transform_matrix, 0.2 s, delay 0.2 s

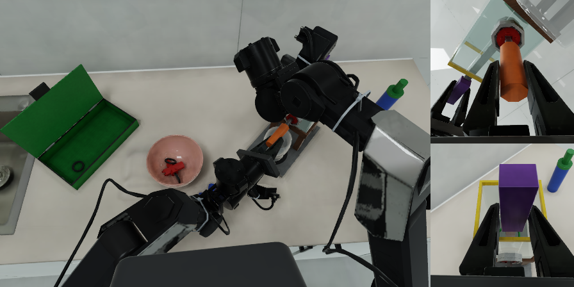R 469 -240 291, 64 -66 -39, -72 -70 0, 22. L 400 -173 139, 69 -72 -3, 54 55 -64, 22. Camera 98 -2 722, 47 -4 -88, -9 -100 0
right matrix: 0.269 -0.716 0.644 0.469 -0.282 -0.699 -0.658 -0.240 0.921 -0.005 -0.390 0.291; gripper: 0.022
left matrix: -0.473 0.544 0.693 0.400 -0.425 0.548 -0.720 -0.173 -0.772 -0.635 -0.028 0.139; gripper: 0.022

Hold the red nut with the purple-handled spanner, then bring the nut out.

right matrix: 0.286 -0.716 0.637 0.471 -0.300 -0.698 -0.650 -0.243 0.910 -0.005 -0.414 0.291; gripper: 0.000
left matrix: -0.352 0.625 0.697 0.400 -0.307 0.626 -0.717 -0.173 -0.884 -0.466 -0.029 0.142; gripper: 0.000
